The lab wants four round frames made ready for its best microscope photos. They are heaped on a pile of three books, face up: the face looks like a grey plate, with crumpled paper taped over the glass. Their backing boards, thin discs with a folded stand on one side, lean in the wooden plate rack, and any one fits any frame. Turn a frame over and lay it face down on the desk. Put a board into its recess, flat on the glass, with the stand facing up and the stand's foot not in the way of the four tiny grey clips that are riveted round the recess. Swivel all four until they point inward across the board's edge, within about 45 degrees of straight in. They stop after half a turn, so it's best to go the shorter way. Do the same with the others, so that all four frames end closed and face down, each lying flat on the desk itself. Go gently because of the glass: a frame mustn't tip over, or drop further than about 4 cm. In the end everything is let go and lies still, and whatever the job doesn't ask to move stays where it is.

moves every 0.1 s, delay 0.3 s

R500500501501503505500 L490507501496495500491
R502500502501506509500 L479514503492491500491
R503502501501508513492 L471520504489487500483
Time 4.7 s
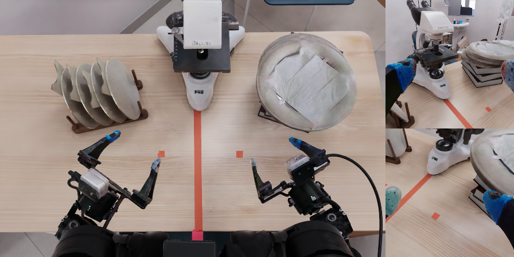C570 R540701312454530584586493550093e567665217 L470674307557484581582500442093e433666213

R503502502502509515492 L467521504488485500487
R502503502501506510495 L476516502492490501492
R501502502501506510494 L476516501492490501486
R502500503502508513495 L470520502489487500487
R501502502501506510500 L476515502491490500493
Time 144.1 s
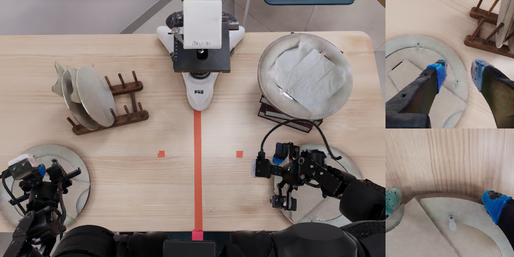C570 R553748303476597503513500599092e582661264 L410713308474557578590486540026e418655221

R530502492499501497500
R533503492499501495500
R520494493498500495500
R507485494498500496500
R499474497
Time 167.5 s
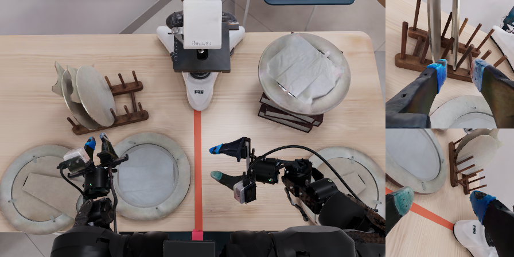C570 R506719310406526522493421561065e574672259 L436721328486519597592465520026e434680233

R507494506492509516495
R507494506492508516500
R507494506491508516500
R507494506491509516500
R507495505492509516500
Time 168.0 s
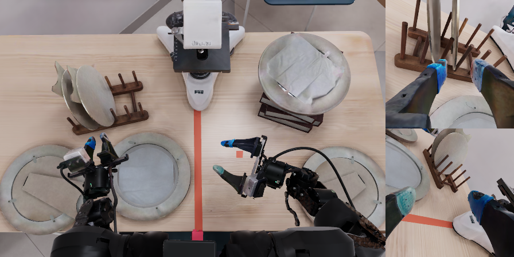C570 R511715314406500535527434570060e569676257 L436721328486519597592466520026e434680233

R507495505492509516500
R507495506492509516500
R507495506492508516495
R507495506492508517495
R508496506493509517500
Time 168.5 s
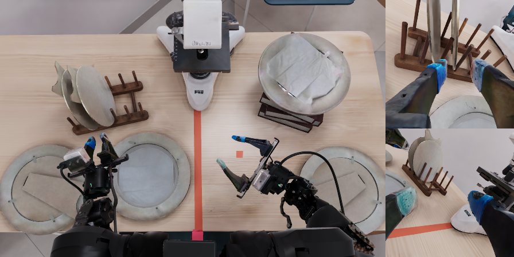C570 R515712317415483549551454572060e565679256 L436721328486519597592466520026e434680233

R508496506493509517500
R508497506492508517500
R508497506493508517500
R508498506493508517500
R508498506493508517500
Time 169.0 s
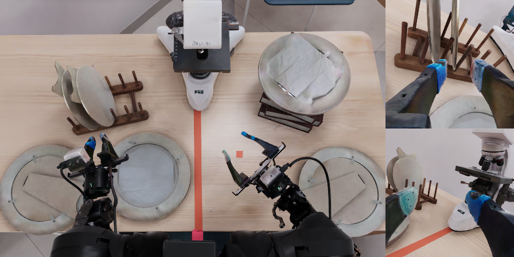C570 R520709320430468564571481568056e560682254 L436721328486519597592466520026e434680233

R509498506494509517495
R509498506494509517495
R508500506493508518500
R508500506494508518500
R508500506494508518500
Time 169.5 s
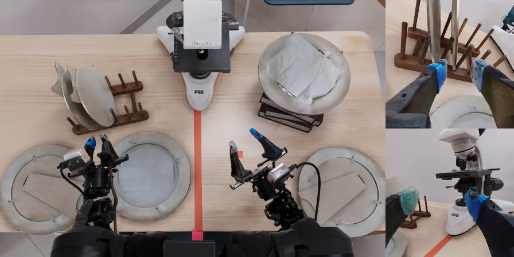C570 R525708324452459577582511557053e555684252 L436721328486519597592466520026e434680233

R509500506494508518500
R508501505495508518500
R507501506495508518500
R508502506495508518500
R509501506496508518500
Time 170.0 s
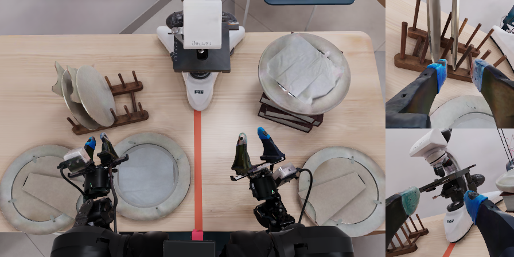C570 R531709327480457588580545540051e550685249 L436721328486519597592466520026e434680233

R508502506496508518500
R508503507496508518500
R509504506496508518500
R509504506496508518500
R509505506496507519500
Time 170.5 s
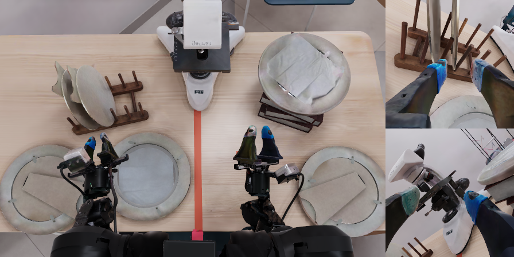C570 R536711330503462593569568525051e545686248 L436721328486519597592466520026e434680233

R508505506497507519500e498500503
R509506506498508518500e500500506
R504506508498505517500
R508505510499506518500
R508505508499507518500
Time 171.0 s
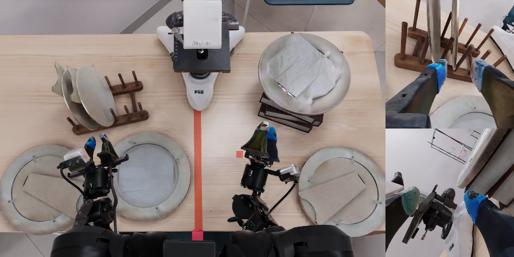C570 R542715332528476593545589509051e541687247 L436721328486519597592466520026e434680233

R503502506500504511500
R502501506501503509500
R504503506500504511500
R504503506500504511500
R502501505501503508500
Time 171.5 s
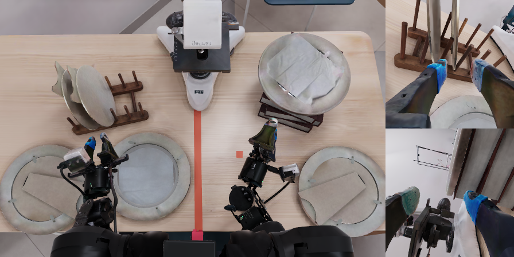C570 R547719334542489590521598503051e539687249 L436721328486519597592466520026e434680233

R502501505501503508500
R502503505500503509500
R502503504500503509500e487500500
R500500504501502506500e485500499
R500499502501502504500
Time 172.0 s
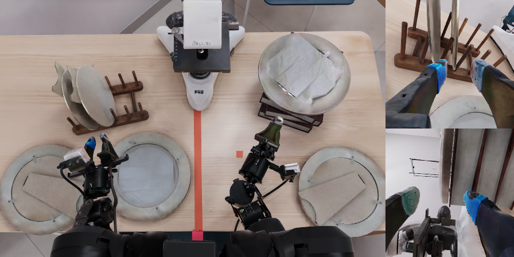C570 R550721336549497587506600500051e538687249 L436721328486519597592466520026e434680233

hold
R498499501
R497499501
R497499502
R498499501
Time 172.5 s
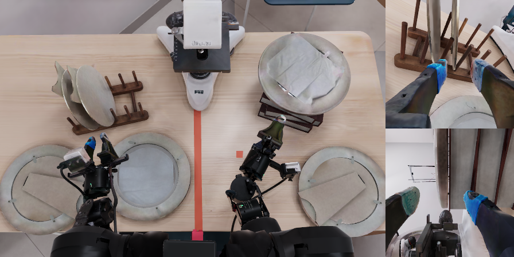C570 R550721337551499586501600501051e535687249 L436721328486519597592466520026e434680234

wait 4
L499501508
L498503515
L497503520
L498504520
L498504520
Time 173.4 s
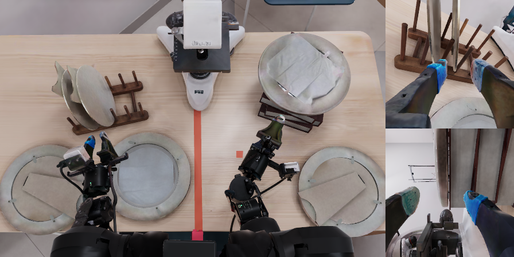C570 R550721337551499586500600501051e534687249 L435721330486518597592466520026e435680236

L498505520
L499503513500500500474
L501501505500500500474
L501501500499500500487
L501502499
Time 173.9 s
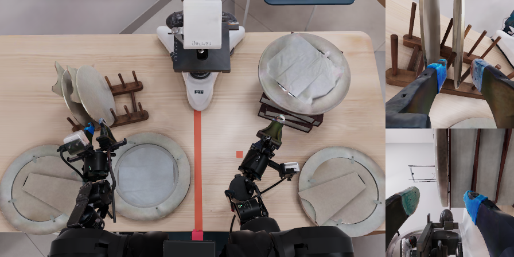C570 R550721337551499586500600501051e534687249 L434723339486518597592466520020e436683243

L501502499
L501503499
L497490499
L493478499
L492467499
L491459500
L493456501503500500498
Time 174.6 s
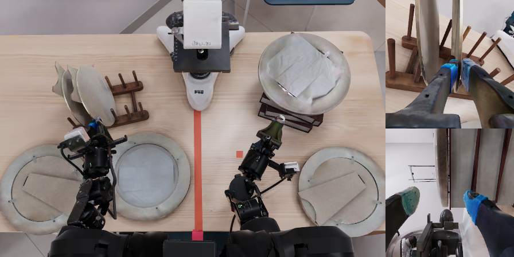C570 R550721337551499586500600501051e534687249 L434721339486521597592466520003e435682243

L493457500
L494459500503500501498
L494463500503500501498
L497476501
L498488501
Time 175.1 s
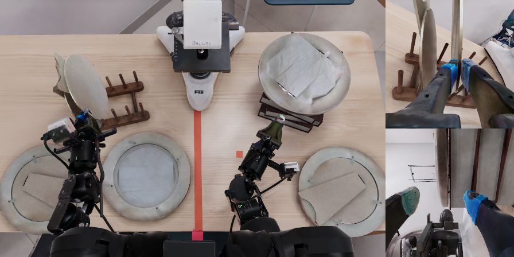C570 R550721337551499586500600501051e534687249 L431703339487522597592465520003e428677238

L498495500
L498495500
L498495501
L498495501
L498496501
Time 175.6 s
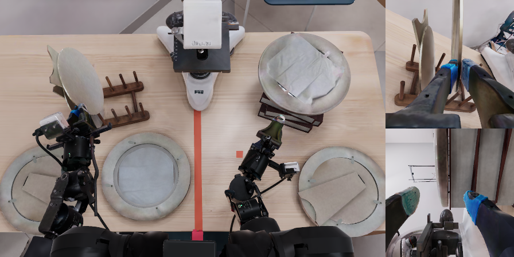C570 R550721337551499586500600501051e534687249 L430699339487521597592465520003e426675237

L499497501
hold
hold
hold
hold
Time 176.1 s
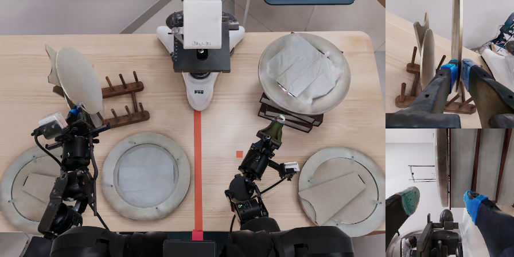C570 R550721337551499586500600501051e534687249 L430698339487520597592466520003e425674236

L504496494501502505498
L507493488502504511498
L511494482501507516498
L514496479500508518498
L515499478499508518498
L516502477499508518498
L515504477499508518498
L515506477498508518498
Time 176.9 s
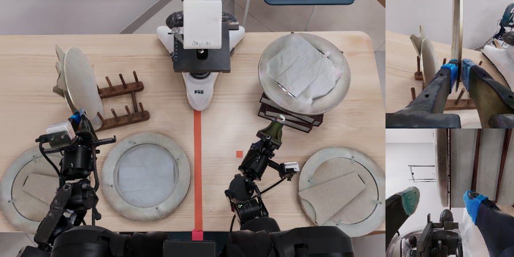C570 R550721337551499586500600501051e534687249 L433693332491514599599488511003e422669232

L515507477498507518498
L515508478498507518498e500492489
L514509479498508518498e502494488
L512511479498507518498
L511511480499506518498
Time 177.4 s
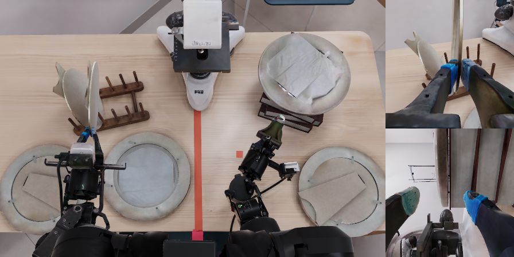C570 R550721337551499586500600501051e534687249 L441694322500513599598521497003e418662228

L513513480498507517498
L512514481498508518498e508499487
L511515482498508518498e511502483
L507517482498505517498
L507518483498505518498
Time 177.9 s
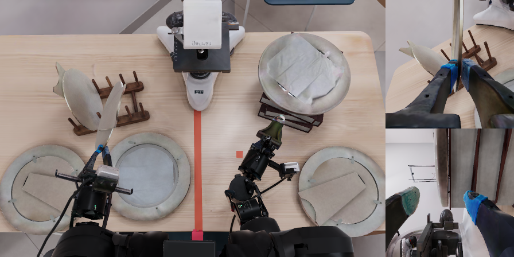C570 R550721337551499586500600501051e534687249 L449698312512515598581555482003e418659224

L509519483498507518498
L509520483497507518498e514504486
L507520484498507518498e518506482
L504521485498505517498
L504522486498505518498
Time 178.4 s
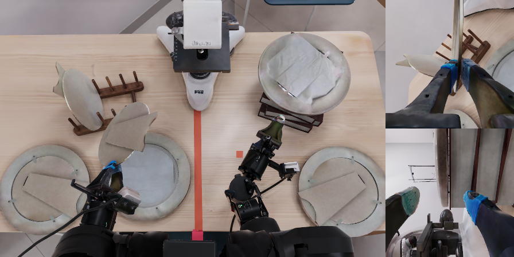C570 R550721337551499586500600501051e534687249 L454705304520521596556578472003e421659220

L506522485498506518498
L508522484498507517498e514505490
L507521485498506516498e515505489
L501514491498502510498
L501512493498502509498
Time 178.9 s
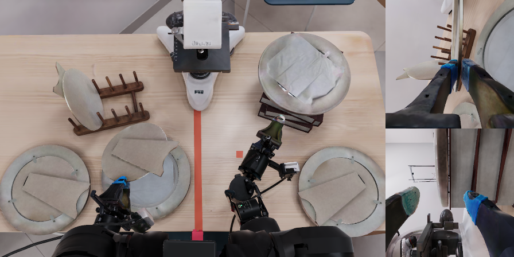C570 R550721337551499586500600501051e534687249 L457714298524528593527590466003e426661216

L503512492499503510498
L504512491499503509498
L503511492499502507498e509503494
L503509494499502506498e509503495
L501508495499501505498
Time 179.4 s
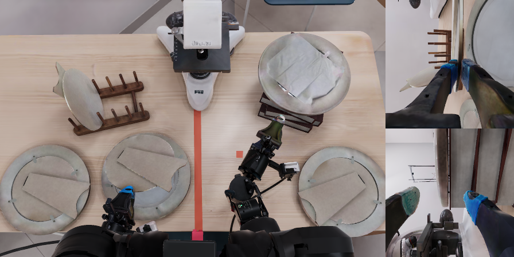C570 R550721337551499586500600501051e534687249 L459720294525535591505593463003e430663213

L500507495499501505498
L501507495499501506498
L502507495499501505498
L501505496
L501503498
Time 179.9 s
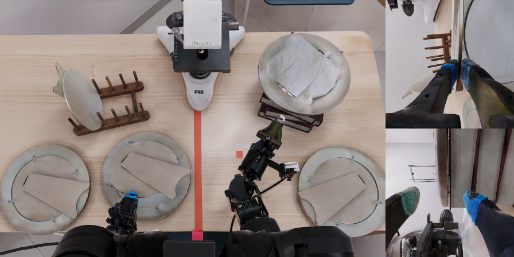C570 R550721337551499586500600501051e534687249 L461724292525538589492592463003e432664212

L501502499
L501502498
L500502498
hold
hold
hold
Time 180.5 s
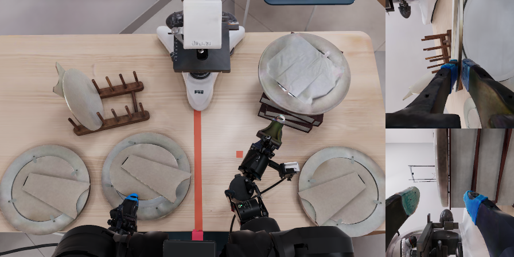C570 R550721337551499586500600501051e534687249 L461725291525540588490592462003e433664212

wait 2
L500506501
L499512502
L499515503
L500514503
L501509505
L502503507
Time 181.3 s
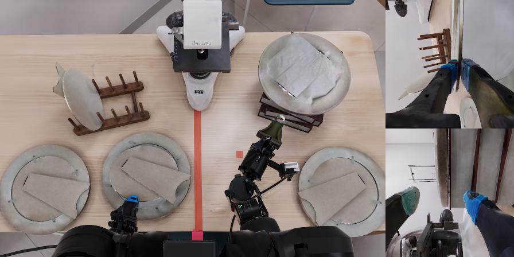C570 R550721337551499586500600501051e534687249 L461729290524540589490592461003e434666213

L501501504500500500524
L501499502500500500524e494500505
L501502501497500501538e491498505
L500504502494501502523
L500506503489501503524
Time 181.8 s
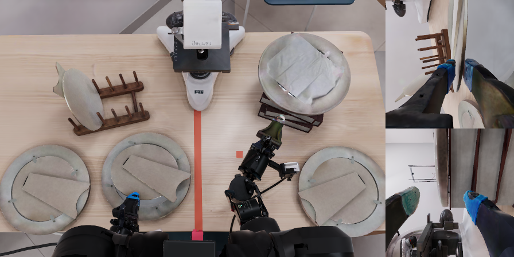C570 R550721337551499586500600501051e534687249 L461731292524539589491592462016e435669215

L501508504485500504514
L501507505483500504511
L500506506483500504505
L500505506484501505500
L499504506485501505500
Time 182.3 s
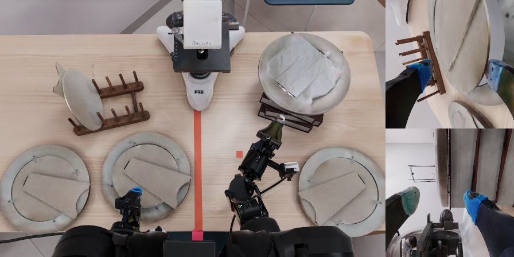C570 R550721337551499586500600501051e534687249 L462735291522557579487582445058e432668216

L498501502490500503500
L497499497495500501500
L496498491
L495496488
L495484488
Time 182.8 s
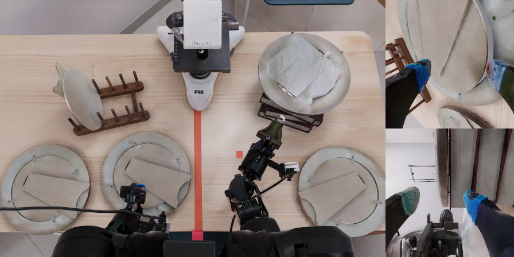C570 R550721337551499586500600501051e534687249 L462738292518576563482565426061e430669219

L495473490
L498480495
L499494497
L498500498
L498501498
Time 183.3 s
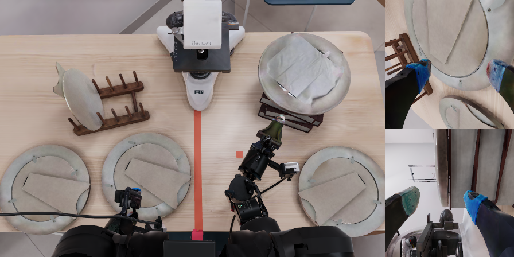C570 R550721337551499586500600501051e534687249 L461731288518576562482565426061e428664216

L498501499
L498501499
hold
hold
hold
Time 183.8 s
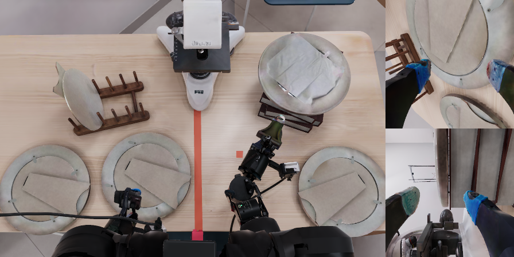C570 R550721337551499586500600501051e534687249 L461731287518577562482564426061e427663216

hold
L502501499497496498493
L505503499495492495494
L508502501493488492485
L509502502492486491488
L509502504493486491483
L510502503492486491488
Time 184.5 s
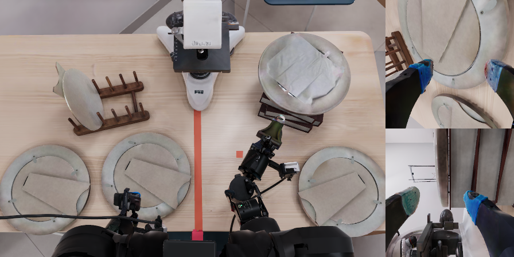C570 R550721337551499586500600501051e534687249 L461732285517580557489559420054e429664215

L509502503492486491483
L510502504492486491488e511512505
L509503504492486491483e507511507
L510503504492487491488
L511504502491487491487
